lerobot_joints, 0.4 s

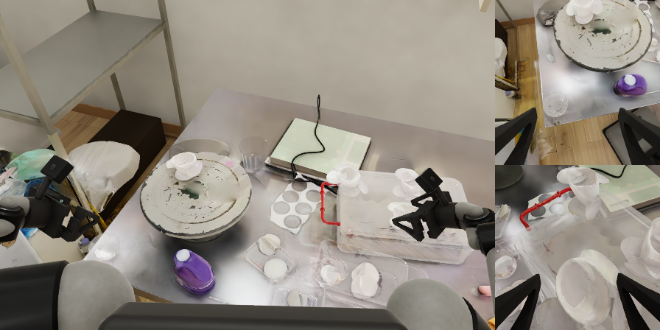R joints 3 44 16 -100 11 23 -64, 519 -345 154, 55 57 -61, 72 -70 -1, 82. L joints -55 96 -70 -106 66 7 -25, 413 385 270, 62 -35 -71, -50 -87 -1, 88. Camera -92 -7 906, 71 5 -70, 4 -100 -3
{"right_j1.pos": 2.8, "right_j2.pos": 43.7, "right_j3.pos": 15.8, "right_j4.pos": -99.6, "right_j5.pos": 10.6, "right_j6.pos": 23.2, "right_j7.pos": -63.6, "right_grip.pos": 91, "left_j1.pos": -54.9, "left_j2.pos": 95.9, "left_j3.pos": -70.4, "left_j4.pos": -105.7, "left_j5.pos": 66.1, "left_j6.pos": 6.6, "left_j7.pos": -25.4, "left_grip.pos": 98}

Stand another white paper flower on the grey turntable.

{"right_j1.pos": 2.8, "right_j2.pos": 43.7, "right_j3.pos": 15.8, "right_j4.pos": -99.2, "right_j5.pos": 10.5, "right_j6.pos": 22.9, "right_j7.pos": -63.5, "right_grip.pos": 84, "left_j1.pos": -54.9, "left_j2.pos": 95.9, "left_j3.pos": -70.4, "left_j4.pos": -105.7, "left_j5.pos": 66.1, "left_j6.pos": 6.6, "left_j7.pos": -25.4, "left_grip.pos": 100}
